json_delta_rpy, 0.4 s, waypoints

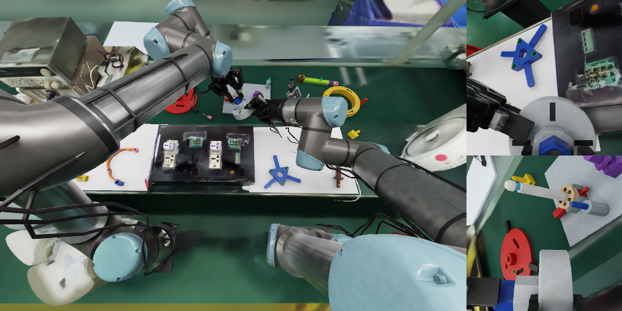R 491 -61 201, 47 63 -62, -31 -54 -79, 27. L 529 -7 223, -33 -52 -79, 8 82 -57, 40. Camera 76 1 753, 38 0 -93, 1 -100 0

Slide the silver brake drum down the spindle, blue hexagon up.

{"right": {"position": {"x": 0.0, "y": 0.1, "z": 0.1}, "rotation": {"roll": 0.1, "pitch": -0.1, "yaw": 0.0}, "grip": 0.00}, "left": {"position": {"x": -4.5, "y": -4.6, "z": -5.3}, "rotation": {"roll": -0.2, "pitch": -0.1, "yaw": 0.0}, "grip": 0.46}}
